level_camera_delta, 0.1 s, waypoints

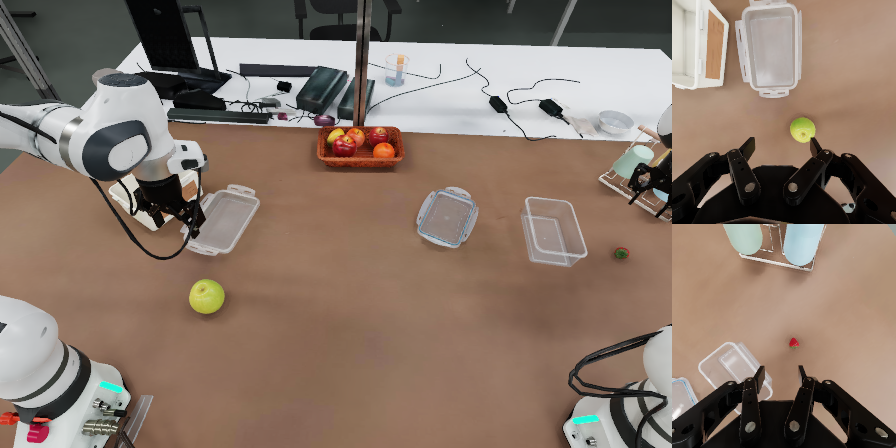R 766 671 608, 2 100 0, 70 -1 -71, 56. L -362 648 517, -5 100 -8, 95 2 -32, 88. Camera 857, 0 77 64, 100 0 0

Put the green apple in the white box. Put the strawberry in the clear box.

R517542492501511502501 L514534464505494498500
